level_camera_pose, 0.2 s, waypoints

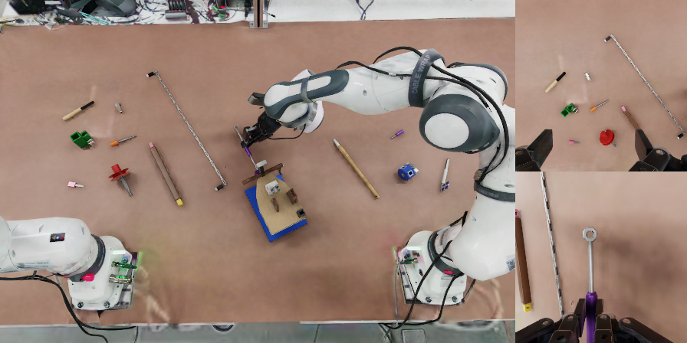R -47 994 465, -61 75 -27, 69 66 30, 12. L -486 529 603, -2 100 3, 100 3 -9, 84. Camera 1042, -1 94 34, 100 1 0
R488749366439575473569566530012 L379632401498600503600503491084

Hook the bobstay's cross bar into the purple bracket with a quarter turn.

R488749367430564469560576524000
